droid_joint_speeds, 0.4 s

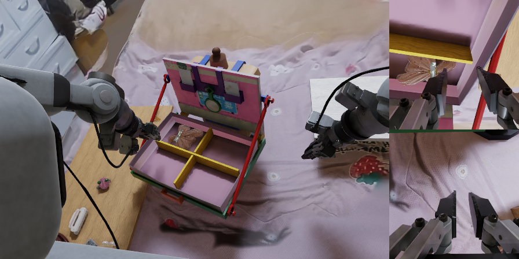R joints -108 -37 45 95 74 -6 -41, 480 -249 186, 17 48 -86, 94 -35 0, 17. L joints 107 60 -57 -112 18 -13 33, 514 185 206, 42 -1 -91, 5 100 1, 33. Camera 1 -193 860, 61 29 -74, 19 -96 -22

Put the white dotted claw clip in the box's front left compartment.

[0.00, 0.00, 0.00, 0.00, 0.00, 0.00, 0.00, 0.82, -0.22, -0.22, 0.18, -0.13, 0.03, -0.23, -0.02, 0.66]
